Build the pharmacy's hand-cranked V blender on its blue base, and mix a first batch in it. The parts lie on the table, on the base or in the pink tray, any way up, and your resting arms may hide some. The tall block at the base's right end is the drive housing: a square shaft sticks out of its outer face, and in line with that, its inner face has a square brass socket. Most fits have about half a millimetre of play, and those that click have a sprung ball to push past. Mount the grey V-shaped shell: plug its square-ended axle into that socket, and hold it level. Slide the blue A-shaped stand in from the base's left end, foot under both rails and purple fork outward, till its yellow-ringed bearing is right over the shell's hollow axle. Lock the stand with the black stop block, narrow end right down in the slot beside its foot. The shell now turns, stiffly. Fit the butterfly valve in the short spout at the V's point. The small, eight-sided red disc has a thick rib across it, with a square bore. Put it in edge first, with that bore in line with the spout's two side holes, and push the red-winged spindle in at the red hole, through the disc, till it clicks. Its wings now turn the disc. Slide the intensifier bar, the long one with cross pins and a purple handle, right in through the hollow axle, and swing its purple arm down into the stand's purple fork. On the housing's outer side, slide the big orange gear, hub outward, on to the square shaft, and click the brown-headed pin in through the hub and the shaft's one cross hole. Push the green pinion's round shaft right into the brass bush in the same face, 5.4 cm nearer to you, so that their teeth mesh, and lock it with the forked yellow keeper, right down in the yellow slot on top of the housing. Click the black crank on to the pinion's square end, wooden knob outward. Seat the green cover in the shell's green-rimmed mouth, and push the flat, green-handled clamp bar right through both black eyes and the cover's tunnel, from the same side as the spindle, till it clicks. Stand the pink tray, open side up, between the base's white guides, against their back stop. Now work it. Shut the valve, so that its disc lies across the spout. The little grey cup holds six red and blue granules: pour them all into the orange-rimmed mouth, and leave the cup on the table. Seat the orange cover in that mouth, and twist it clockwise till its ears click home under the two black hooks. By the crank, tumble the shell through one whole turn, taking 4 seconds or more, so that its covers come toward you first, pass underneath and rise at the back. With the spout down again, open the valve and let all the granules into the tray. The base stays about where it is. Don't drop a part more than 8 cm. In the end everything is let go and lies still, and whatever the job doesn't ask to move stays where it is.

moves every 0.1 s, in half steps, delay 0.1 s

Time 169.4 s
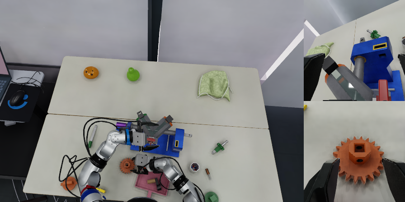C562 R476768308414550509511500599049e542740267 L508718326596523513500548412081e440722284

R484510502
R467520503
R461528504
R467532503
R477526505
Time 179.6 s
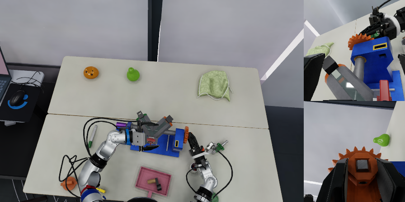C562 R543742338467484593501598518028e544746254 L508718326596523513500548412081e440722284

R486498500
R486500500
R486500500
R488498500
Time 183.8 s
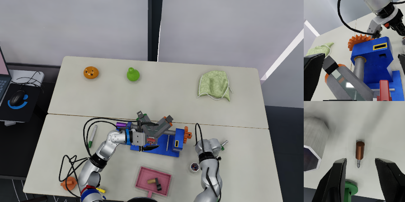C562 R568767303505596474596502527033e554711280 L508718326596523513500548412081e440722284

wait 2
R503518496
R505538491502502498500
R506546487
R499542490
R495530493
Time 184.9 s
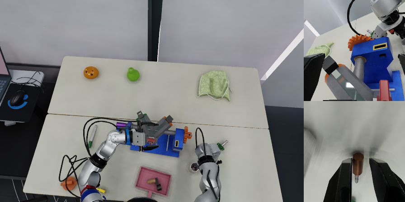C562 R570776301507597475597500526012e554716279 L508718326596523513500548412081e440722284

R495504495498500502489
R495504495498500502489
R495504495498500502489
R499504496
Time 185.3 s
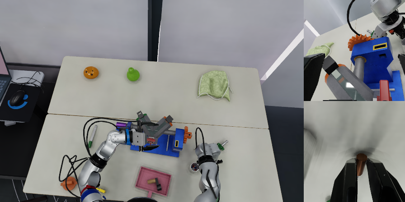C562 R569776301507597475597500526012e553716279 L508718326596523513500548412081e440722284

R497504495
R497504495
R496504497
R499504496
R499504496
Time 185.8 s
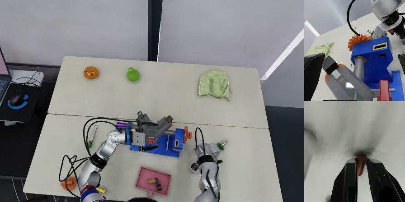C562 R569776301507597475597500526012e553716279 L508718326596523513500548412081e440722284

R499504496
R499504496
R499504496500500502514
R499504496500500502510
R499504496500502502507
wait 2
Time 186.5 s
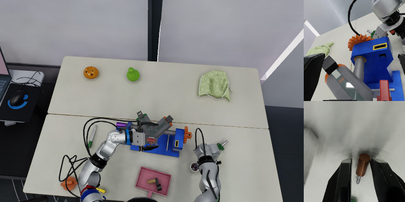C562 R569777301505597475597501526021e554716279 L508718326596523513500548412081e440722284

hold
R500502498501512496500
R501506496501524494500
R501504496501520494500
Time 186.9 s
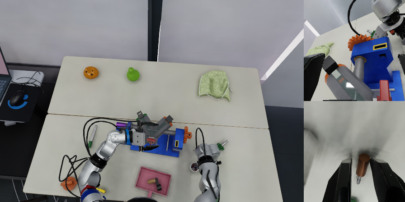C562 R569777301505597475598500520021e553716279 L508718326596523513500548412081e440722284

R501504496500510498500
R501504496498500498479
R503504496498500500479
R507504497499498496488
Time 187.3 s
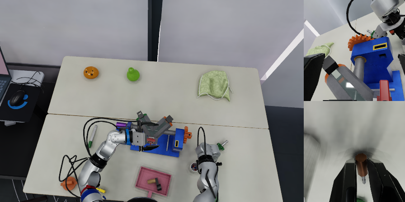C562 R568777300503597475599500514013e552716280 L508718326596523513500548412081e440722284

R507504497499498496489
R507504497499496496489
R507504497
R507504497
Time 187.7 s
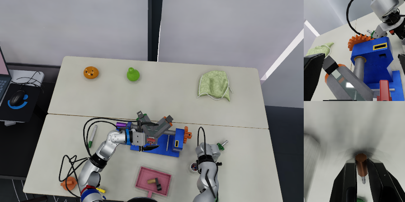C562 R568777300503597475599500513013e553715279 L508718326596523513500548412081e440722284

R507504497
R507504497
R507504497
R507504497
R507504497
R507504497
R504482499500498498490
R504458501502500500490
R520430503507498507490
R535416509515494510490
R535400521535484521490
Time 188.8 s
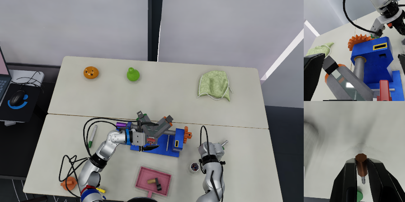C562 R575765301502598482599501515013e561708274 L508718326596523513500548412081e440722284

R519390533552476530490
R490380553571466541490
R468376566582460546490
R449380571588458549490
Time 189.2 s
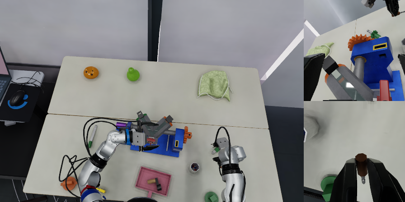C562 R577749307484598513595512529013e570700264 L508718326596523513500548412081e440722284

R445380575592458550490
R432384577592458550490
R428384577594462548490
R423392570590466545490
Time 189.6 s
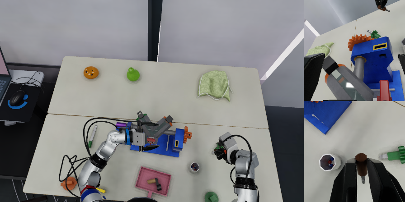C562 R567735318452574548581516556012e574700255 L508718326596523513500548412081e440722284

R422398565586468545490
R419416557577472539490
R422434547568476534490
R432458535551484526490
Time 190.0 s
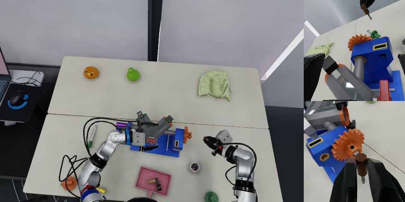C562 R554725328430536562568507573012e574707255 L508718326596523513500548412081e440722284

R433472527540488520490
R447488515527494512490
R456494508517496507490
R475488504512498504490
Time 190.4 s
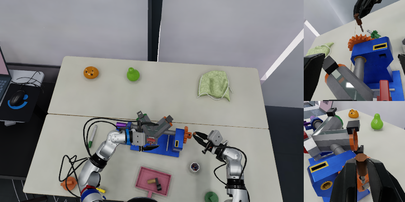C562 R544725332425521562564501577012e572714256 L508718326596523513500548412081e440722284

R488484502508498501490
R498484502506498501490
R498486500
R500486502
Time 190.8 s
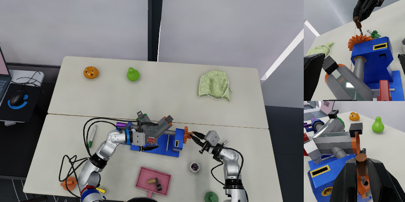C562 R543725332424520562564500577012e572715256 L508718326596523513500548412081e440722284

R498484500
R500486500
R500490500
R500494500
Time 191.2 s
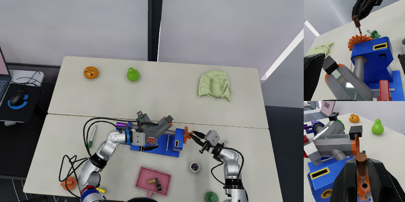C562 R543724332424518562563499577012e572715257 L508718326596523513500548412081e440722284

hold
hold
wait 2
R498500502502502500490
R498502502502506500490
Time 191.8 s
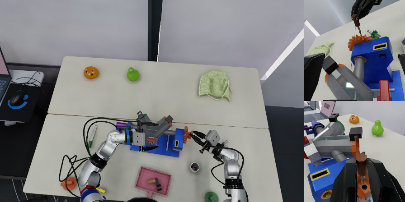C562 R542723332424518562563499578012e572715256 L508718326596523513500548412081e440722284

R500506502
R500510502
R502508502
R502514502
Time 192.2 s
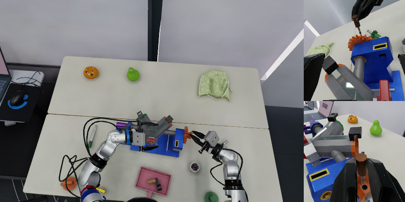C562 R542724332425517564564498576012e572715256 L508718326596523513500548412081e440722284

R502518502
R501520504
R502522502
R502524502
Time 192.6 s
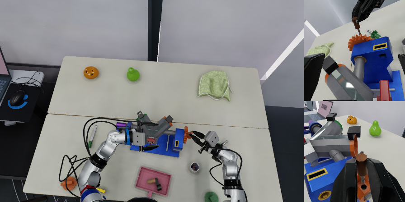C562 R542726333426517565565497576012e572716256 L508718326596523513500548412081e440722284

R500524500
R502528500
R502522500
R502520500
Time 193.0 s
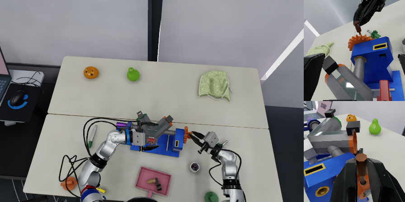C562 R543728333426516565565497576012e571718257 L508718326596523513500548412081e440722284

R500522500496500499490
R500526502
R500528502
R500526502
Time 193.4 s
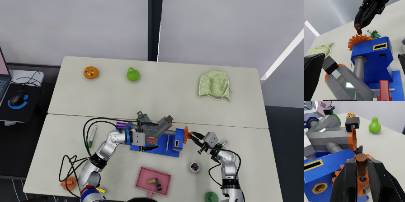C562 R543730334426516565565498576012e571719257 L508718326596523513500548412081e440722284

R500524500
R500526500
R500524500
R500524500
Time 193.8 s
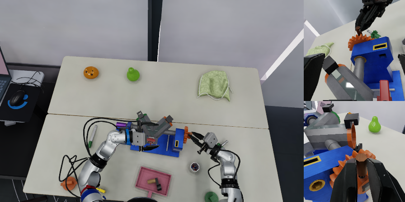C562 R543732334426516565565497576012e570720258 L508718326596523513500548412081e440722284

R500522498494500499490
R500522498492500499490
R501524496492500497490
R501526496490500497490
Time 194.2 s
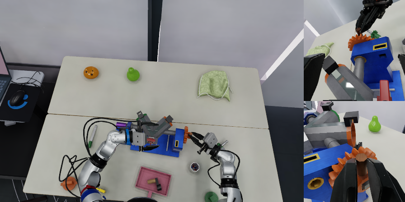C562 R543733334425516565565497576012e570720258 L508718326596523513500548412081e440722284

R503528496490502497490
R503530494490502499490
R503526494490502499490
R501526494490500499490
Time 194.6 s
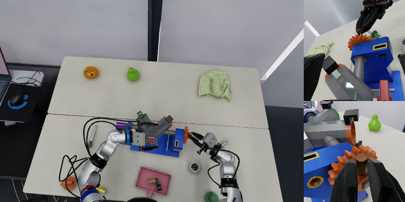C562 R543733334426517565565497576012e570720258 L508718326596523513500548412081e440722284

R501526494490500499490
R503526494490500499490
R503526494490500499490
R501526494490500499490
R501524496490502499490
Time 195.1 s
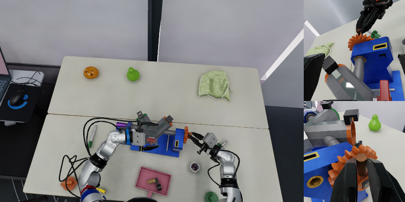C562 R543733334426517565565497576012e570720258 L508718326596523513500548412081e440722284

R501522496492502499490
R500512498496500499514
R500500498500498500511
R516494486502500502508
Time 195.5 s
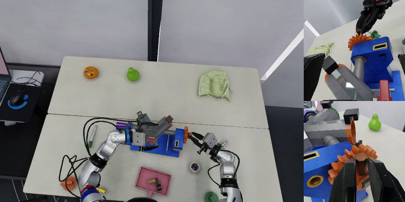C562 R544737334426521564566500576021e570720257 L508718326596523513500548412081e440722284

R528470476510500503500
R542484476503520510500
R543500482493538517500
R544518492486556524500
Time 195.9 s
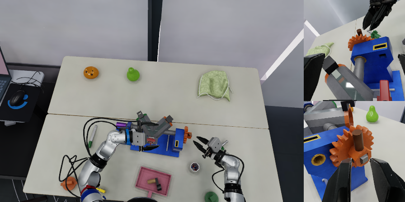C562 R551739328433521571573505568021e572720251 L508718326596523513500548412081e440722284

R545522496484562526500
R547526499482568528500
R551528499480570527500
R553530500480570527518
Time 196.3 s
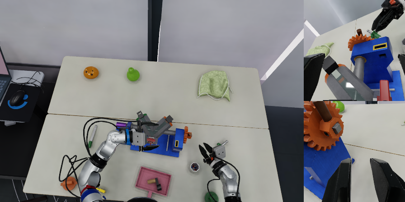C562 R562749326467528590593526526025e573723241 L508718326596523513500548412081e440722284

R553536498478570527518
R557542494476572527511
R558546492474574527500
R556546490476570527500
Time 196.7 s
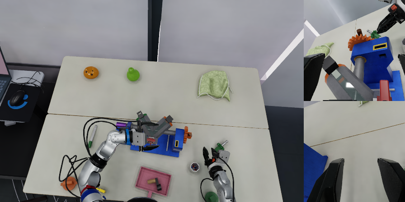C562 R570758324498540592591538486039e571726238 L508718326596523513500548412081e440722284

R554546488476566525500
R548538491481558521500
R544534490481552518500
R536528491486542514500
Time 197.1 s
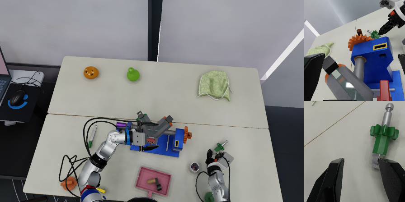C562 R577767321522554581575544450039e568731239 L508718326596523513500548412081e440722284

R529520494488534510500
R519510497495522507500
R510500499499512504500
R504496501
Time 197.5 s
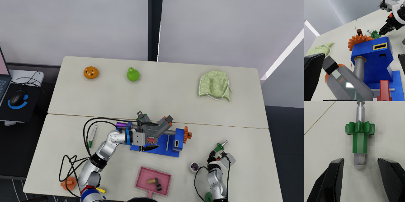C562 R581770319531560574565543438039e567733241 L508718326596523513500548412081e440722284

R502494502
R501494504
R501494504
R500494502
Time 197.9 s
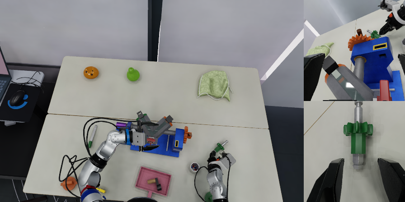C562 R581770319531560574565543437039e566733241 L508718326596523513500548412081e440722284

R500496502
R500496502
hold
hold
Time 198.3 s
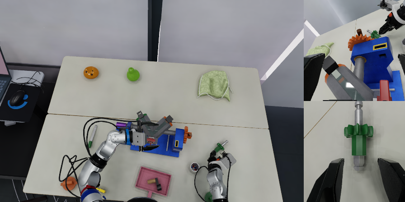C562 R581769320532559574564544437039e566733242 L508718326596523513500548412081e440722284

R506510515
R512522530
R515532533
R517538523
R514530514
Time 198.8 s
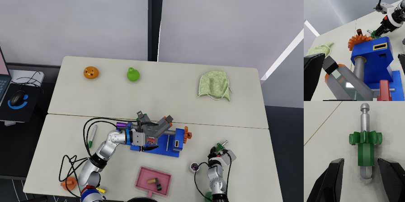C562 R583772325531559575563546438039e565734247 L508718326596523513500548412081e440722284

R510524512
R505516505496500497461
R502510500496500497461
R498506500498498498475
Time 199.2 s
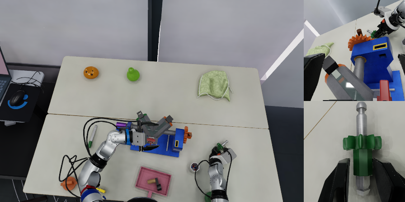C562 R584775327532559574563546437020e564735249 L508718326596523513500548412081e440722284

R498504500498498498481
R498504500498498498482
R498504500498500498482
hold
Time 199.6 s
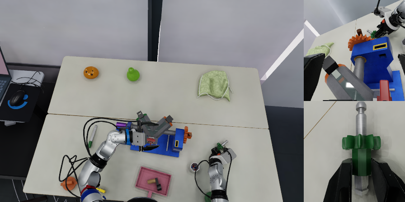C562 R584775327532559574563545437020e564735249 L508718326596523513500548412081e440722284

hold
hold
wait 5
R502480498
R502458500
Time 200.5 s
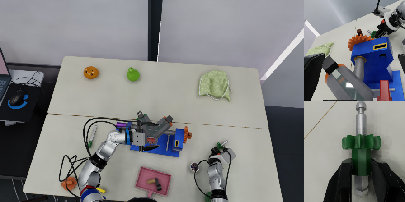C562 R584775327533559573563544436020e565733249 L508718326596523513500548412081e440722284

R521432497501488494490
R542408500508480489490
R541402498505458477490
R519408497504440470490
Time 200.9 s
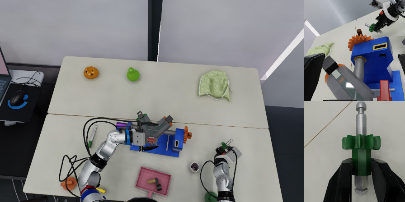C562 R590764325529558576574537444020e570727247 L508718326596523513500548412081e440722284

R501418494501430464490
R491428493502428460490
R481438493502428460490
R477444493500428458490
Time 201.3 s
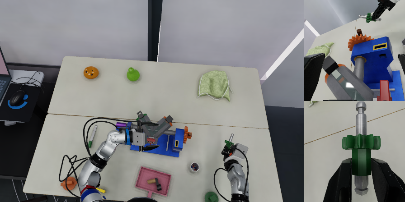C562 R590752324507555583596518480020e575715244 L508718326596523513500548412081e440722284

R471446492500426456490
R469446491503424454490
R463448491503420452490
R461450488501418450490
